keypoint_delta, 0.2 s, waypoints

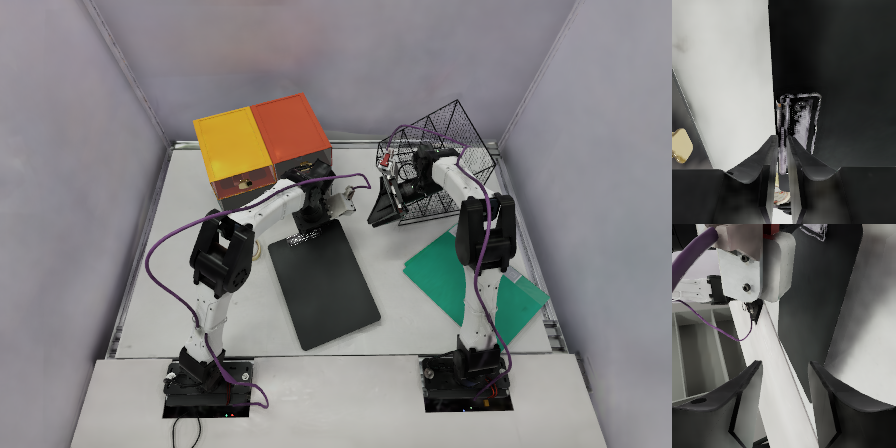R 100 816 521, -90 41 -17, 34 88 32, 39. L -83 903 541, 11 98 18, 37 13 -92, 6. Camera 970, 0 85 53, 100 0 0

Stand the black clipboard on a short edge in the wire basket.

R500500500502504502498496498 L495468495528489527534489515
